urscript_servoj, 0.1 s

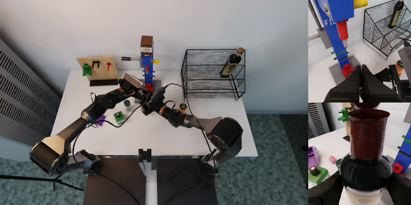R joints 45 97 -40 1 -31 -3, 315 32 173, 64 67 -38, 73 -69 2, 62. L joints -31 77 -57 -37 16 38, 333 52 290, 67 -56 -49, -64 -77 -1, 0. Camera -110 0 965, 46 -2 -89, 0 -100 2
servoj([0.7833, 1.6876, -0.7042, 0.0136, -0.5421, -0.0533]) # right
rq_move(98) # right
servoj([-0.5462, 1.3369, -0.9923, -0.6536, 0.2768, 0.6701]) # left
rq_move(255) # left

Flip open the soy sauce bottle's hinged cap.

rq_move(133) # right
servoj([-0.6028, 1.3369, -1.0355, -0.3919, 0.3070, 0.3917]) # left
